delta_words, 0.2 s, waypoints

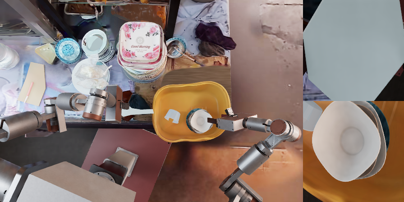R 302 1115 54, -53 84 15, 85 50 20, 84. L -144 1121 95, 15 98 -11, -1 -11 -99, 65. Camera 1258, 0 99 12, 100 0 0

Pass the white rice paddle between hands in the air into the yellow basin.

R right 0 close 1 L right 5 up 13 near 26 tipnear 1 ccw 1 close 41
